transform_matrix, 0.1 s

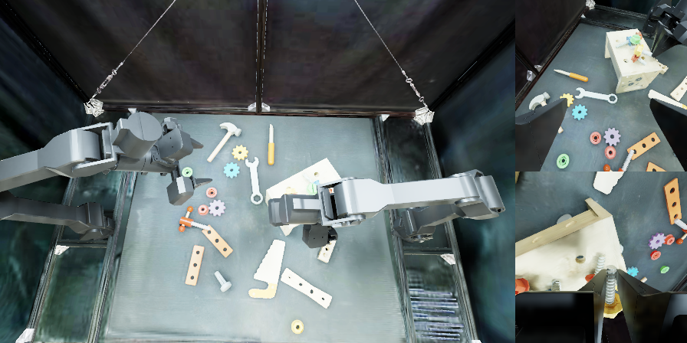R 24 -101 180, 25 29 -92, -17 95 25, 9. L 101 122 286, 21 -72 -66, -96 -29 2, 86. Camera -158 2 889, 37 -1 -93, 0 -100 1
right matrix: -0.953 -0.168 0.253 0.024 -0.091 0.953 0.289 -0.101 -0.289 0.253 -0.923 0.180; gripper: 0.009
left matrix: 0.207 -0.956 0.206 0.101 -0.625 -0.291 -0.724 0.122 0.753 0.021 -0.658 0.286; gripper: 0.086

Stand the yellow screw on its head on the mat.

right matrix: -0.984 0.036 0.174 -0.005 0.112 0.886 0.450 -0.076 -0.138 0.463 -0.876 0.176; gripper: 0.005
left matrix: 0.207 -0.956 0.206 0.101 -0.625 -0.291 -0.725 0.122 0.753 0.021 -0.658 0.286
